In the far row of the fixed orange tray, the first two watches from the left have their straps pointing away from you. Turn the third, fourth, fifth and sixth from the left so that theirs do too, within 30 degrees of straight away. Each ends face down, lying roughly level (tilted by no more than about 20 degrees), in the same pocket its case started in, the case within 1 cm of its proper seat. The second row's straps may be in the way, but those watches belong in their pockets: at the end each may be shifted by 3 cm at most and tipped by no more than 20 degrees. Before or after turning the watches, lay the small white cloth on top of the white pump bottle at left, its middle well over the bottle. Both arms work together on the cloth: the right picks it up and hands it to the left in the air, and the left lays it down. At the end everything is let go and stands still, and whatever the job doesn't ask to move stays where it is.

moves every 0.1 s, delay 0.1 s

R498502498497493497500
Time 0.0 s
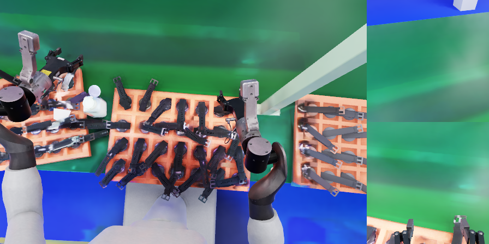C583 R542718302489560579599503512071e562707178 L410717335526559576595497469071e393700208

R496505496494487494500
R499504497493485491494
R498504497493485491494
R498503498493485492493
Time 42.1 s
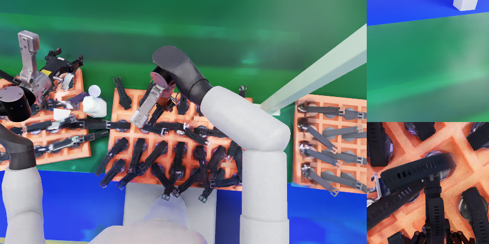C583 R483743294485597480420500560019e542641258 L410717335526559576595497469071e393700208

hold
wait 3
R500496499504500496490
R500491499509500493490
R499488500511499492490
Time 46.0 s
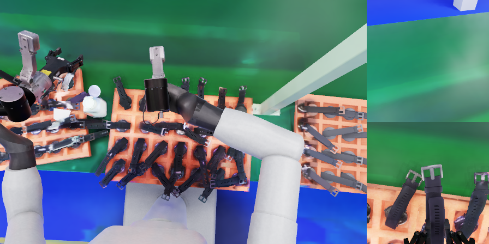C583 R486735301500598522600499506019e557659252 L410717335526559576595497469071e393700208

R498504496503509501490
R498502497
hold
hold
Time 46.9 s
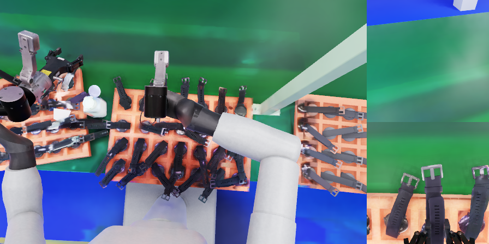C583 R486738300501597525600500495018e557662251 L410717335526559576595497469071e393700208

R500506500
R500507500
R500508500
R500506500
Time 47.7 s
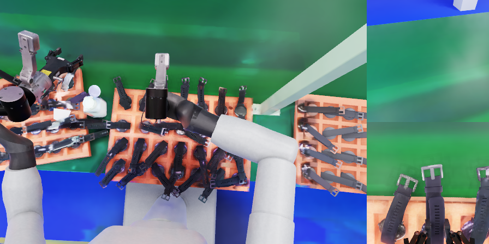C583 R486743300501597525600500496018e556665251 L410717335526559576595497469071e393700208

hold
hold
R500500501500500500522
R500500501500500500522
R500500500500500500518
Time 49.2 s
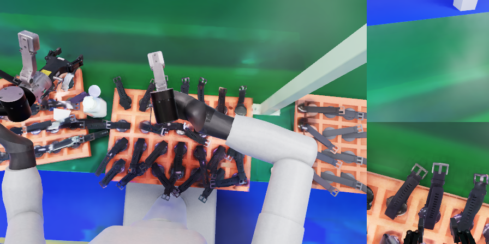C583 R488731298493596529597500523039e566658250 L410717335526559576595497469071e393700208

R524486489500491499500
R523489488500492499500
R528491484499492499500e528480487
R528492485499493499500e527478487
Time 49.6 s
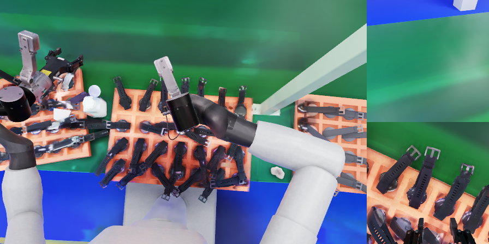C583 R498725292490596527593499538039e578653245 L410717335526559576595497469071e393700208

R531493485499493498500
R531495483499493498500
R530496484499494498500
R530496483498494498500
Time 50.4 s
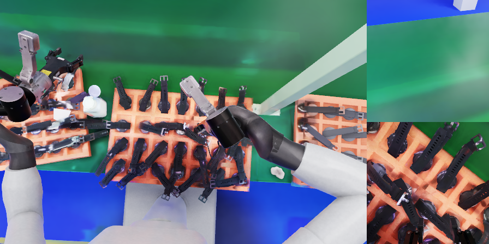C583 R520722278490597520583498555039e597644231 L410717335526559576595497469071e393700208

R532498482498495498500
R531498482498495498500
R531498480498495498500e516491470
R530498480498495498500e514490470
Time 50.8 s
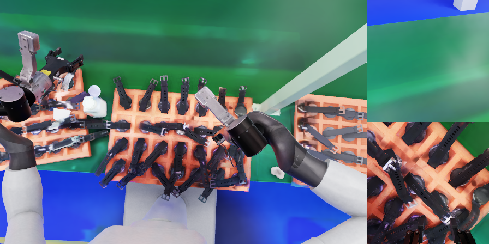C583 R534721270491598516577497563039e605642218 L410717335526559576595497469071e393700208

R532498481498495498505
R532498482497495498505
R532497481497495498500
R532496484499495498500
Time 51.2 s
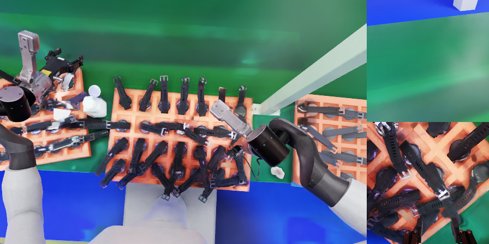C583 R547721261493599510571498570044e610635206 L410717335526559576595497469071e393700208

R532497484499496498500
R531498483498496498500
R518497491
R512498497500497502500
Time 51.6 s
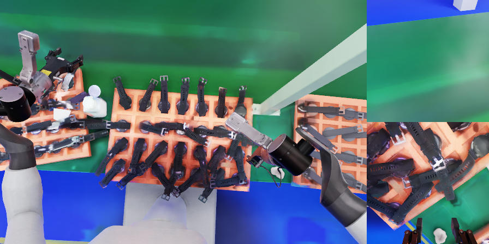C583 R559721254495600507566498575044e612631194 L410717335526559576595497469071e393700208

R513501495499495502500
R507502495
hold
hold
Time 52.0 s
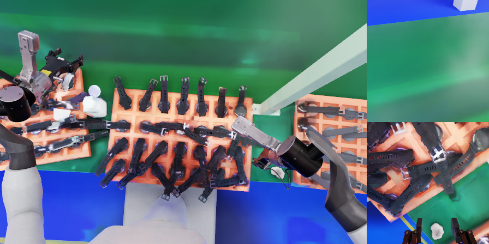C583 R563721252493600505562500578044e613636187 L410717335526559576595497469071e393700208

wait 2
R513501492500498499500
R525502483499496498500
R523503480498498498500
R525503478498498498500
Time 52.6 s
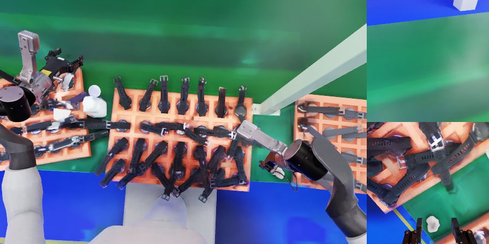C583 R569721250496600505559498581044e613641180 L410717335526559576595497469071e393700208

R527503477498496498500
R523504480498497499500e496495475
R521512482497497499500e497488482
R524521482497497497500
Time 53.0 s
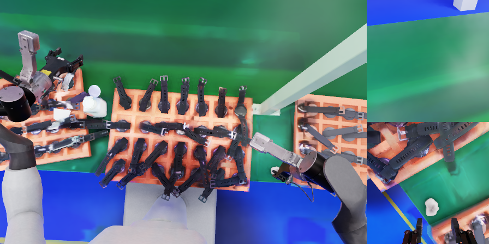C583 R579722243498600504554498584044e611645168 L410717335526559576595497469071e393700208

R521521484497498498500
R512513489
R505513495
R501516499e503490507
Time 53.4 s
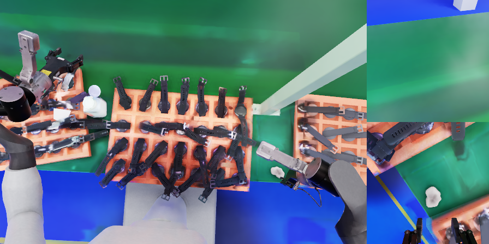C583 R586729238500600501552499585044e610644165 L410717335526559576595497469071e393700208

R500516499e503489509
R502513497
R500511497
R500509499
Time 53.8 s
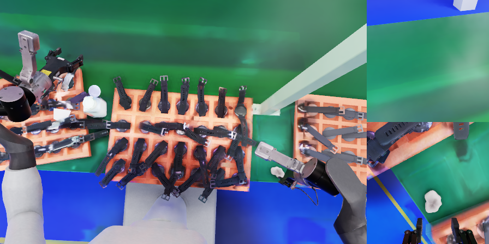C583 R586734238500600501552499585044e611642167 L410717335526559576595497469071e393700208

R500508499
R500508500
R500508500
R500506500
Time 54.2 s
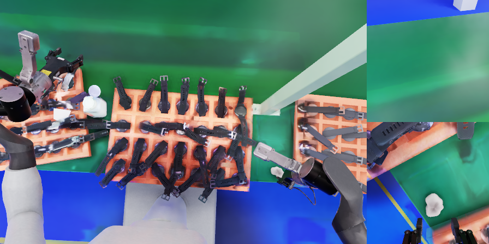C583 R586738238500600500552500585044e611642168 L410717335526559576595497469071e393700208

R500502500
hold
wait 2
R500510500
R500518500
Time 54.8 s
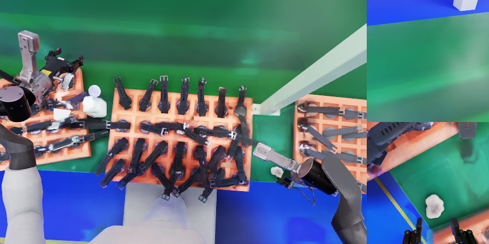C583 R586739237500600500552500585044e611641169 L410717335526559576595497469071e393700208

R500515498
R500512499
R500512499
R501511499
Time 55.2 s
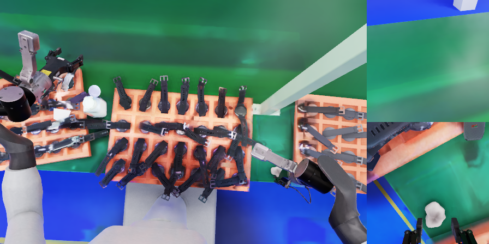C583 R586745238500600501552499585044e612641173 L410717335526559576595497469071e393700208

R501507499e502494509
R500506500e501494508
R500509497
R500509497
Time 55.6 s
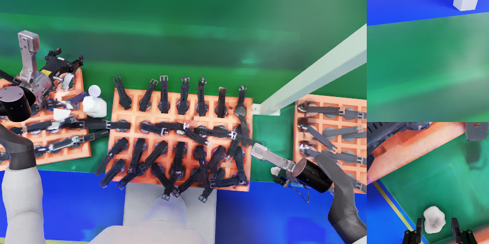C583 R586748238500600501552499585044e612640176 L410717335526559576595497469071e393700208

R501506498
R501505498
R500506499
R500504498500499500460
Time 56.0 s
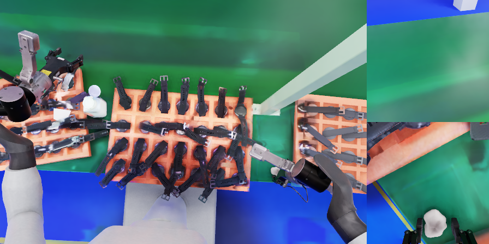C583 R586750238500600501552499585044e613639177 L410717335526559576595497469071e393700208

R500502498500499500460
R500501498499500500469
R499501498499500500479
R500501498499500500479
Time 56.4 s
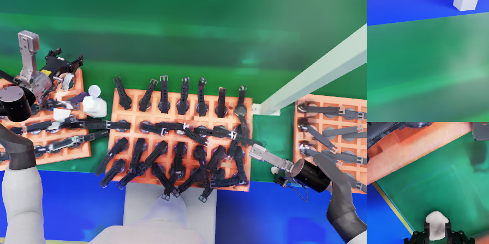C583 R586751238500600501551499586022e613639178 L410717335526559576595497469071e393700208

R500501498500500500479
hold
hold
hold
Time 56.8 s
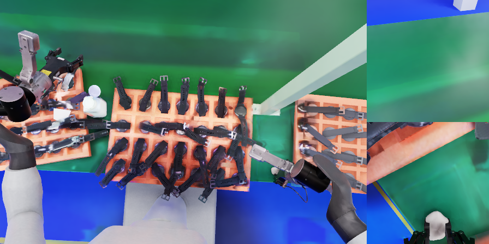C583 R586751237500600501552499586022e613639178 L410717335526559576595497469071e393700208

hold
R498485501502500503490 L507495492500503496500
R496470501504500507490 L513490484499506491500
R498476503504501505490 L507493488499504494500
R499476503504501504490 L506494489499504495500
R496468502504500506490 L512492485499506493500
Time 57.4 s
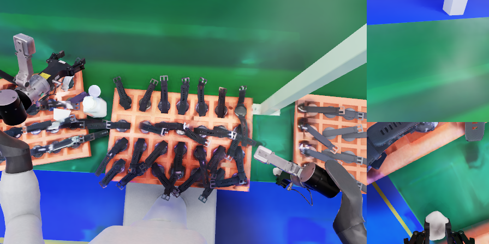C583 R585744237494600504551500586022e611640168 L413714331535557574593490464071e392700206

R498472504504501505490 L507493487499504494500
R493473505505500506490 L507494487499504494500
R486469505507498508490e492494480 L510492486499506493500
R487472506507498508490e493492484 L508493487499505494500e490495493
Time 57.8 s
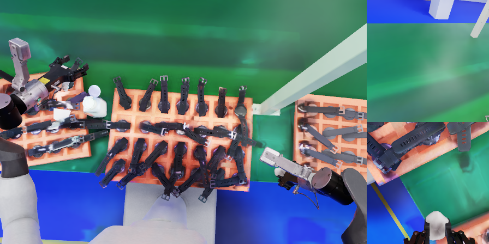C583 R582731238484598510550500586022e608641158 L419711325548553570587478456071e390699203

R485477504506496507490 L508493488499504494500e490495492
R478476505507495509490 L509493486499505494500
R478477507507496508490 L509493487500505494500
R477480509508495508490 L509492487500505493500
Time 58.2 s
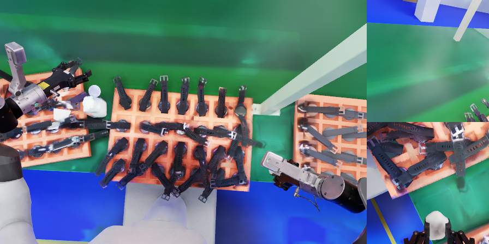C583 R574721240471594518545497589022e605639152 L423708319558549565581469450071e387698201

R472481509510493510490e497494495 L511492485499506492500
R476485507508495508490e499491497 L508493487499505494500
R477489505506494507490 L508493486499505494500
R470488508509492509490 L511492483499506492500
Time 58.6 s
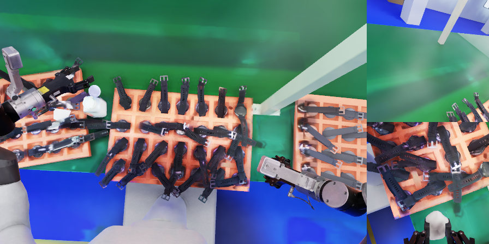C583 R563714243458587525538492592022e604638150 L428704314568542560573461444071e386698198

R475491508507494507490 L509494487499504494500e492495491
R475491507507494507490 L509494487500504494500e491494491
R469488510510492509490e504494508 L512494483499506493500
R475491507507494507490e505492509 L510496485499505494500
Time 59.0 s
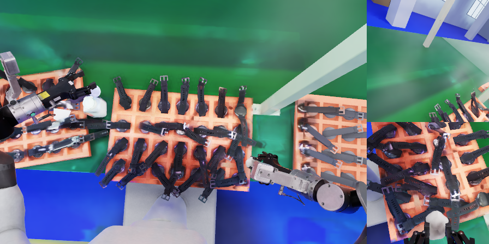C583 R552710247445578531530484594022e604639151 L432701308577535554564453440071e384696195

R476494504506493507490 L509495485499505494500
R470490507509492509490 L513493481499506492500
R477493506506494507490 L510495486499505494500
R476492507507494507490 L511496485499505493500e495496492
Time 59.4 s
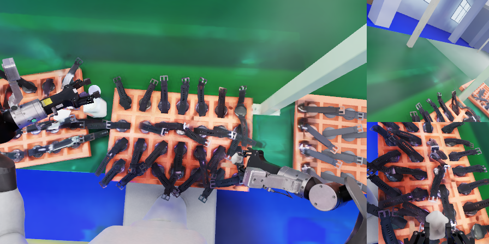C583 R540706249433567532523477595022e607637155 L437698301584528547554446436071e384696193

R470491510509492509490 L514494481499506492500e495496490
R476494506507493507490e508496520 L510500484499505495500
R476494507507494507490e508496523 L511498483500505494500
R471493507508492508490 L514496478499506492500
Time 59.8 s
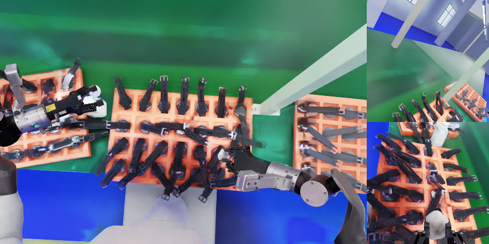C583 R531703252424557533517469593022e609637161 L441696296589520541545441433071e383696190

R477496504506493506490 L512498482499505493500
R476496506506493507490 L512498482499505493500
R470493509509492509490 L515497477498506492500
R476496505507493506490 L513499481499505494500e497497490
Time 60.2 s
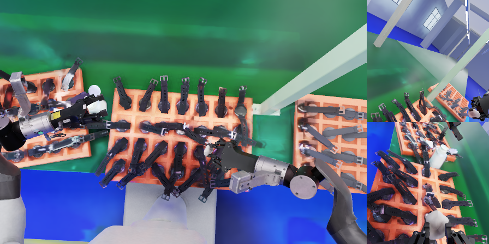C583 R518699255414542530511458590022e612638174 L447694287594510533531436430071e384696186

R476496505506493506490 L513499481499505493500e496496490
R470493508508492508490 L514501476499506492500
R475495506506493506490 L512501479499505494500
R475496505506493506490 L514500480498505494500
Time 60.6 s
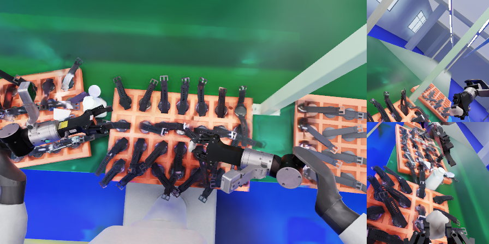C583 R507696258408530525507449586022e613639188 L452694279597500526519432429071e383696182

R470493508509493508490 L517498476499506492500
R473495506507493507490 L515499479499505493500e497496493
R473496506506493507490 L517499481499505493500e496496495
R472494508508493507490e489516534 L519500481499505494500
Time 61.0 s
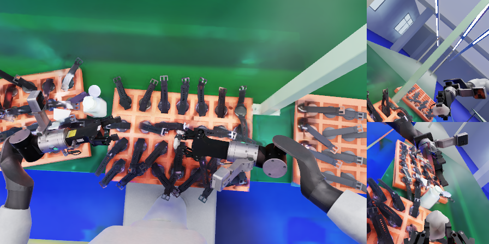C583 R496694261403517518505441581022e611642203 L458692270598490519507430429071e384696179

R473494506507493507490e488517529 L519498481499505494500
R485497504503497504490 L511498489499503496500
R488499504503497503490 L510498496e496497502
R486497505504497503490 L512498499e495497504
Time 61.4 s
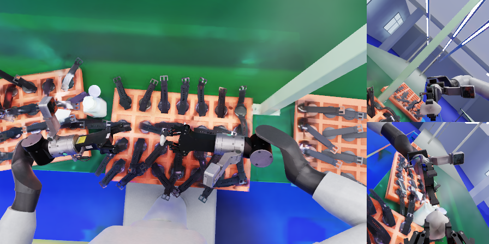C583 R488692263401508512504435576022e607647213 L464692265598484514499429429071e385696178

R486496505503497503490 L512499498500501500500
R489496503503497503490 L510498498
R491498503503498502490 L508497499
R492498503502498502490 L507497500501501499500
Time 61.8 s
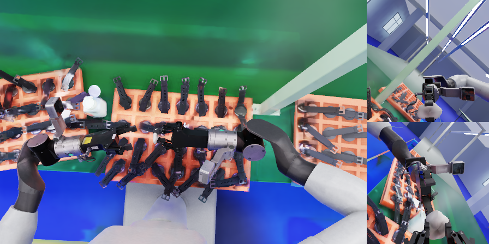C583 R483690264400503508503432573022e604649219 L468692265598484514498429430071e384696179

R493498503502498502490 L507498500
R493498503 L506499500e497499504
R493498503502499502490 L506499500e497498503
R495498503 L505499499
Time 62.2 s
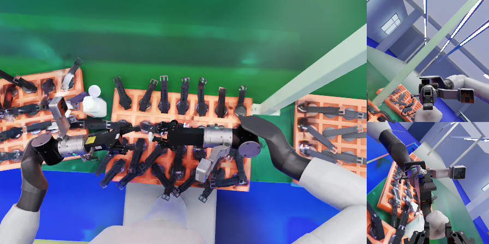C583 R480690265400501505503430571022e602650221 L471691265598483513497429429071e385696180

R498500502 L503498500
L501499500
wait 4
L507497501
L512496502
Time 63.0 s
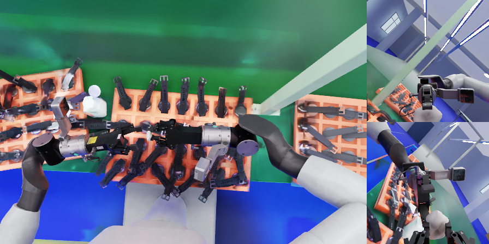C583 R479689265400500505504429570022e601651223 L472691265598483513498429429071e384696180

L510496502
L508497501
L508498501
L508498501
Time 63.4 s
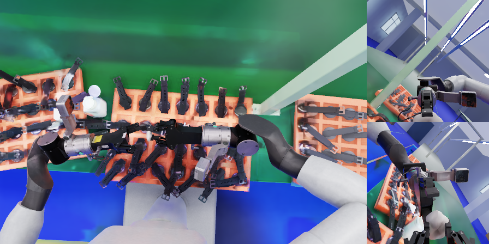C583 R479689265400500505504429570022e601651223 L476690265598483513497430429071e386698181

L507499501
L506499501
L506499500
L506499500
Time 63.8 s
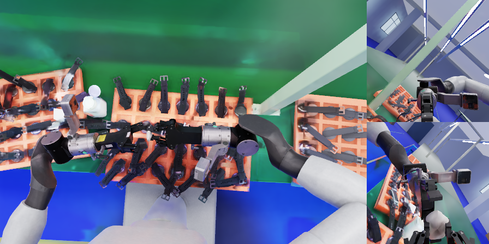C583 R479689265400500505504429570022e601651223 L478689266598483513497430429071e388699182

L504500500499500499460
L501500500500500499460
L500501501500500500460
R500502502 L501498498500501499461
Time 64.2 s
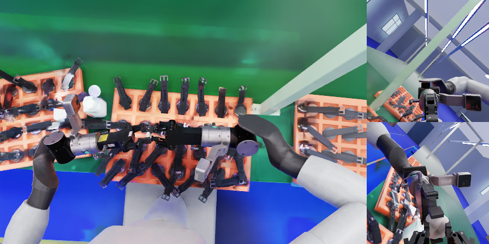C583 R479689265400499504503429570022e601651223 L479690266598483514498429429040e389699182

R500502502 L501498498500501499461
R501502502 L501498498500501499461
R501502502 L501498498
R501502502 L501498498
R501502502 L501498498
R501502502 L501498498
R501502502 L501498498
R501502502 L501498498
R501502502 L501498498
R501502502 L501498498
R501502502500501499524 L501498498
R501502502500501499524 L501498498
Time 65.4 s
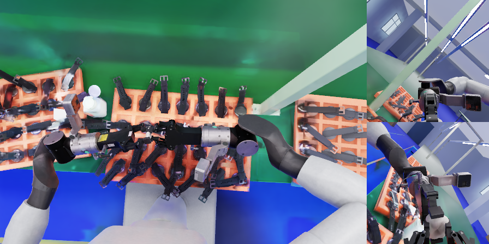C583 R479689265400499504504429570024e601651223 L479689266598483514497429429040e389699182

R501502502500500499519
L499502502
L499501502
L499501501
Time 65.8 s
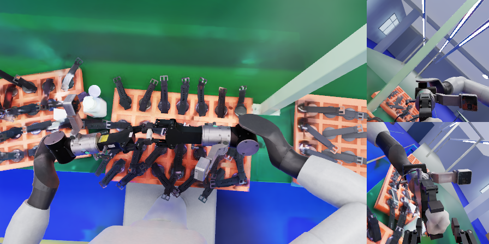C583 R479689266400500505503429570045e601651222 L480689266597482513496430429040e388699183

hold
R509500499 L485504499500503505490
R518500499 L471507497500507509490
R515501501 L476505500501505507490
R521501501 L477505505502503511490
R532500499 L472506507503504516490
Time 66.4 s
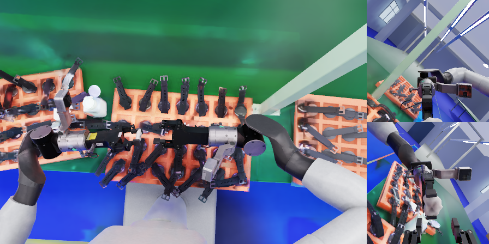C583 R484689265400500504503429570045e603650219 L471691265599492506498429429040e381694186

R536501502 L469505511504503519490
R533501501 L472505512504502519490
R521501501 L474504512505501519490
R511501502 L476503512505501519490e477467516
